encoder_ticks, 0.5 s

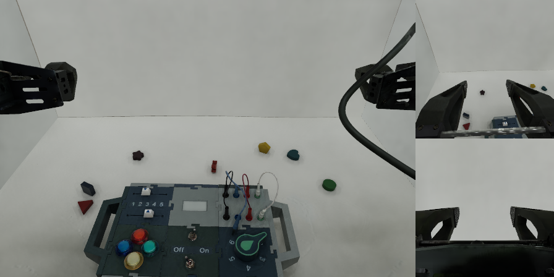R joints 6 -52 61 0 4 -2, 301 -264 361, 96 13 -23, -14 99 -1, 67. L joints -11 -55 59 18 12 -21, 289 258 369, 96 -13 -26, -11 -99 6, 67. Camera -109 29 564, 78 -2 -63, -3 -100 0
2121,1455,2738,2043,2092,2021,67,1921,1417,2714,2248,2179,1804,67

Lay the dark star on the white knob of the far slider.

2121,1455,2738,2043,2092,2021,67,1651,1534,2581,2351,2491,1601,67
